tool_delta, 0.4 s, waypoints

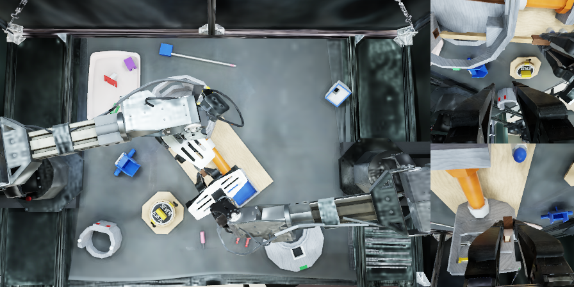R -17 743 -2, -32 84 43, -80 0 -60, 11. L -83 642 49, -21 96 -17, 70 3 -71, 22. Camera 846, 2 99 10, 100 -2 0

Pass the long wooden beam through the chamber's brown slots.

R497502502499501501489 L500500500501500501501
